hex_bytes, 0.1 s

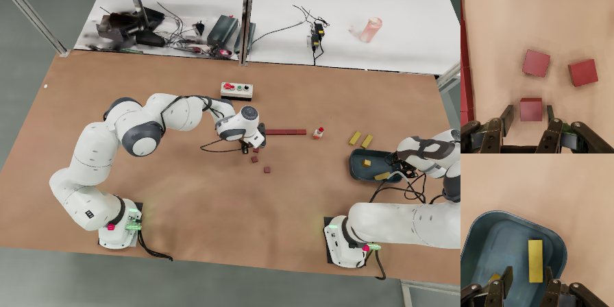R 809 1082 378, 0 100 0, 29 0 -96, 47. L 92 1165 525, 0 100 0, 2 0 -100, 48. Camera 1178, 1 92 39, 100 -2 0

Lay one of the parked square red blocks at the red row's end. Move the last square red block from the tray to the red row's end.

800800800800800800755800800800800800800826
